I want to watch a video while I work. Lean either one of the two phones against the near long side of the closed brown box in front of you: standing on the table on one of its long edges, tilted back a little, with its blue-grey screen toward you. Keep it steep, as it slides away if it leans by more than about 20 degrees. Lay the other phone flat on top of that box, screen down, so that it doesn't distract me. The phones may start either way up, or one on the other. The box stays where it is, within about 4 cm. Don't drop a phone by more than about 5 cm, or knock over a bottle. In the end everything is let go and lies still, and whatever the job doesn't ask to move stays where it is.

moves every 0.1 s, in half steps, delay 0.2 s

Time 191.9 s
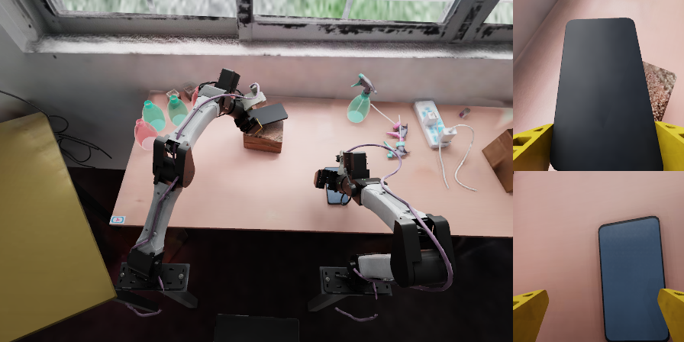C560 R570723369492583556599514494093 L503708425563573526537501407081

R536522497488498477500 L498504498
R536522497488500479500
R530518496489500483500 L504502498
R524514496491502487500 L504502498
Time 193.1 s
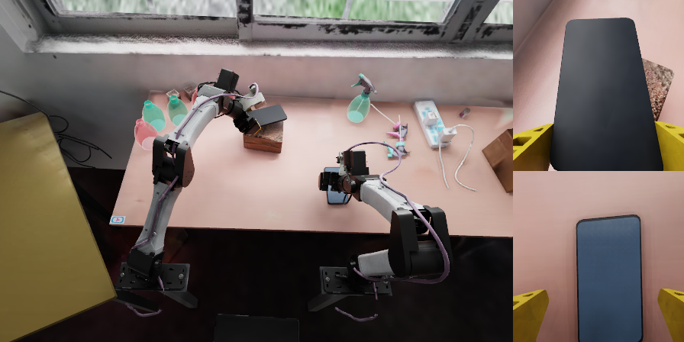C560 R575726369502586551600501496093 L502708424563573525537499407081

hold
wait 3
R502518504498500500500 L500514500
R507532507 L498526500500500502490
R507530509 L498524500
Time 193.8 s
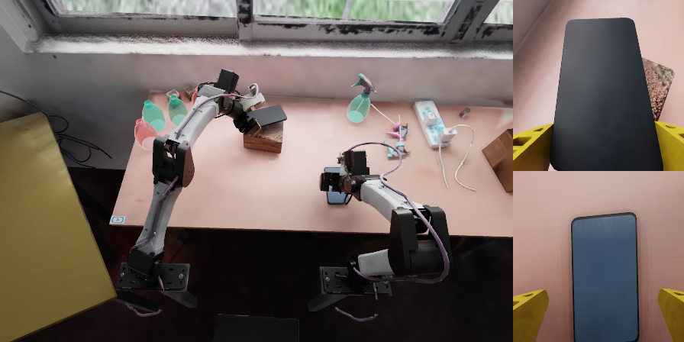C560 R576727369503586550600500496093 L502709424563573524537499407081

R505528512 L500504506
R501524512 L503492512508500499490
R499526510 L503490512510500499490
R498524506 L501492510508500499490
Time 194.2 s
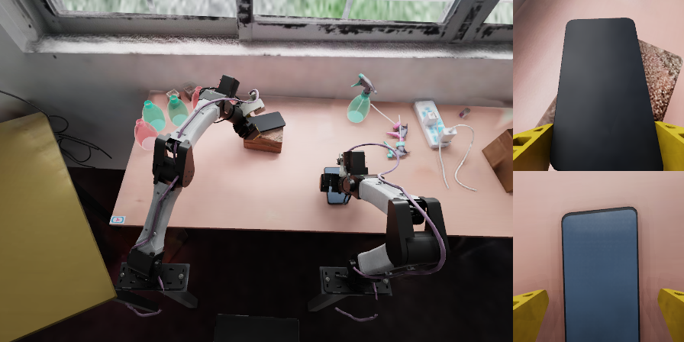C560 R577731370503587549600499495093 L502715423562575522537496407081

R498518506 L501494508508500499490
R498518506 L501494508506500502490
R498520506 L500498506
R498522506 L498500504
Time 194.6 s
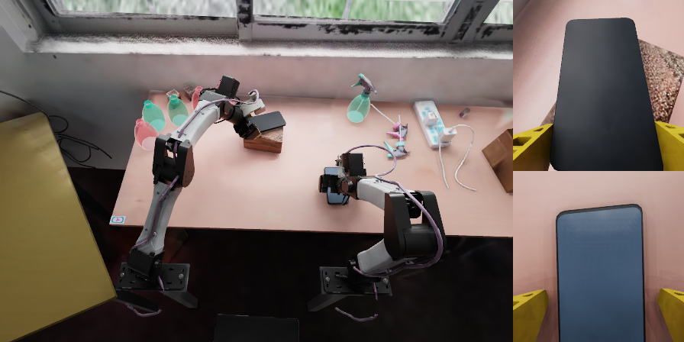C560 R577735371503587549600499495093 L502715423563574523537497407081

R498516504 L496500504
R500508502 L496500504
R500506498 L496500502
R500506496
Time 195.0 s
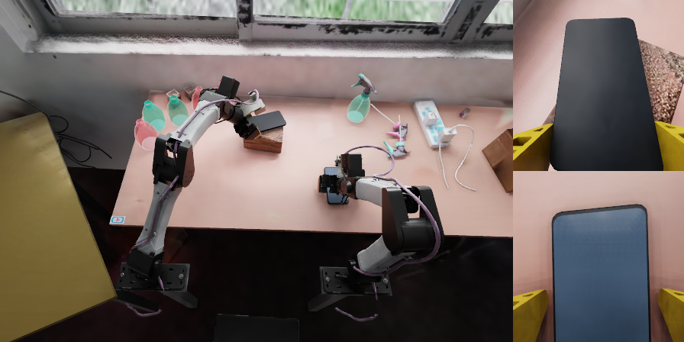C560 R577737373503587549600499495093 L502716424563574523537497407081

R498506496500500500460
R498506494500500500460 L496498502
R500506494500500500460 L496498500
R500506496500500500460 L496496502
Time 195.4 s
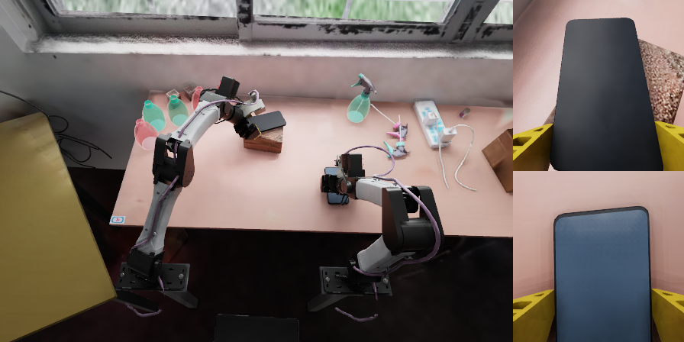C560 R577737373503587550600499495077 L503716424563574523537498407081

R500506494498500500460 L496496502
R500506494 L496496502
R500506494 L496496502
R500506494 L496498502
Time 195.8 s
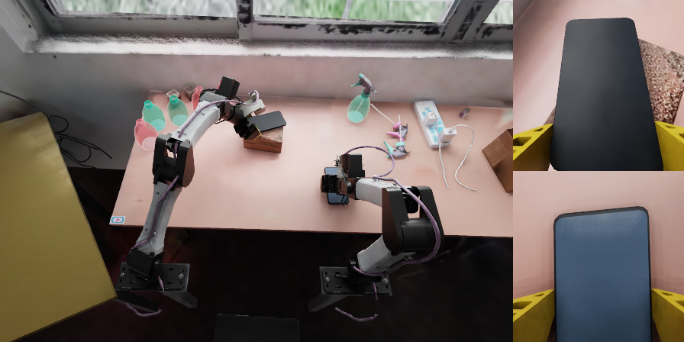C560 R577737373503586551600499495077 L503716424563574523537498407081

R500506494 L494496502
R500506494 L496496502
R500506494 L496496500
R500506494 L498496500
R500506494 L498496500
R500506494 L498496500
R500506494
R500506494
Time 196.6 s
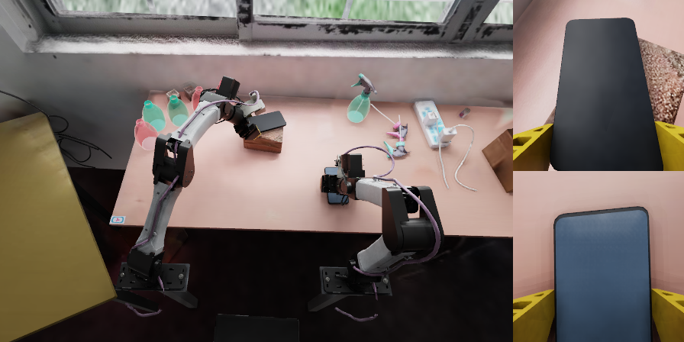C560 R577737373503586551600499495077 L502716424563574524537499407081

R500506494
R500506494 L500498500500498498514
R500506494 L500498500500498498514
R500506494 L498498500500498498512
R500506494 L500504496
R500506494 L502502496
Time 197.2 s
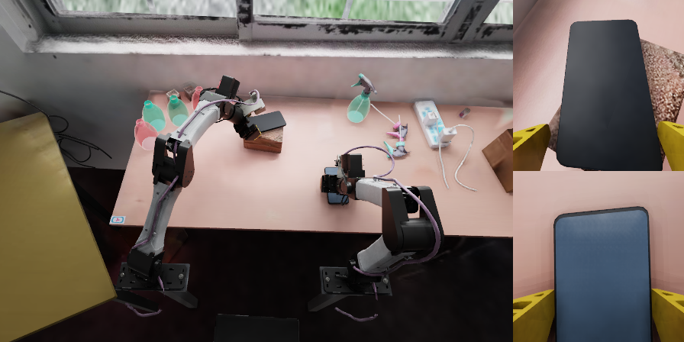C560 R577737373503586551600499495077 L502715424562575525537501407093

R500506494 L504502496
R500478496498500500490 L498480494
R500450500500500500490 L493458493498502498500
R482424499508488499490 L488424477492502497500
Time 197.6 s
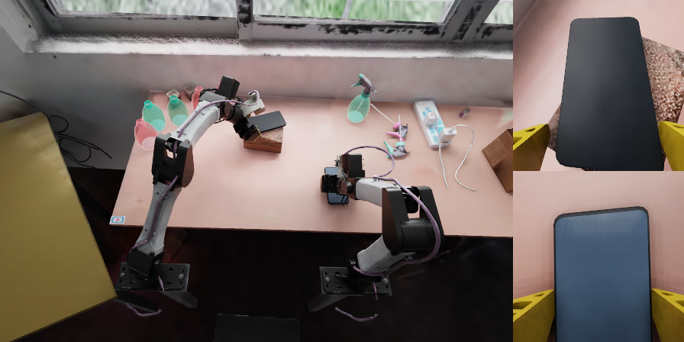C560 R577737373503586551600499495077 L502716424561575525538500407093

R464400505518476499490 L485392467488502495500
R445400516528464500490 L496404444475502488500
R430416522534456501490 L506436423461500483500
R423434518534452501490 L512478403444500482460
